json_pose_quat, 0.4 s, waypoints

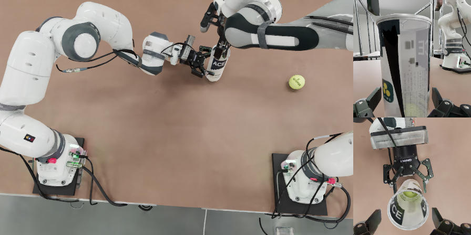R 423 -131 227, 0 0 -100, 94 -33 0, 84. L 421 -137 98, -25 -97 -1, -97 25 0, 85. Camera -160 24 1071, 31 1 -95, 7 -100 1
{"right": {"position": [0.423, -0.131, 0.227], "rotation": [0.001, -0.816, -0.578, -0.002], "gripper": 0.084}, "left": {"position": [0.421, -0.137, 0.098], "rotation": [0.556, 0.435, -0.560, 0.432], "gripper": 0.085}}

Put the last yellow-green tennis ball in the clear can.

{"right": {"position": [0.421, -0.164, 0.262], "rotation": [0.000, -0.854, -0.520, -0.002], "gripper": 0.085}, "left": {"rotation": [0.556, 0.434, -0.561, 0.434]}}
